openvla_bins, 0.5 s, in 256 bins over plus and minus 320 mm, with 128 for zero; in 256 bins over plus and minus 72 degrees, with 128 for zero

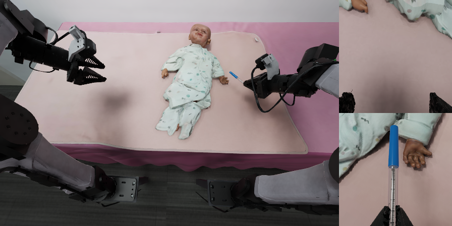R 307 -116 532, -44 -20 88, 81 -51 29, 7. L -231 -138 457, 68 12 73, 28 87 -41, 59. Camera 561, -1 -41 -91

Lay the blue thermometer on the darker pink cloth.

184 138 132 128 145 166 2 128 128 128 128 128 128 162
